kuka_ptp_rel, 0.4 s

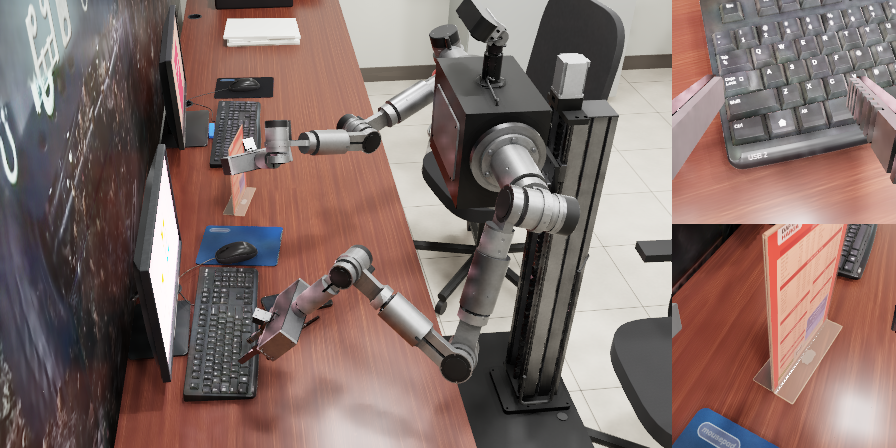R joints 162 -117 -99 -32 -64 106 80, 551 -300 219, 29 -84 -46, -94 -33 1, 89. L joints -106 -75 117 -115 -12 82 -18, 553 308 110, 62 -22 -75, -30 -95 4, 53. Camera 502 1558 1272, -9 -82 -56, -99 11 0

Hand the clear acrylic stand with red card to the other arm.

R: PTP_REL {A1 -9.29, A2 10.50, A3 -0.36, A4 -9.76, A5 2.30, A6 -10.52, A7 -4.53}
R: GRIP(88.6)
L: GRIP(52.4)
